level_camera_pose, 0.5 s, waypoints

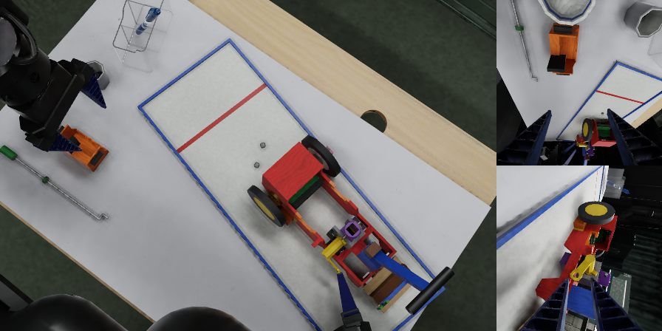R 148 1130 89, -24 31 92, -23 -94 25, 31. L -251 1055 327, 32 94 -13, 45 -3 89, 77. Camera 1197, 0 97 24, 100 0 0
R537783272476531592477406525031 L437764332532594487545497589077

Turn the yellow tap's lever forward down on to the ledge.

R537782272476531592477406525031 L408773343526596497509500600078
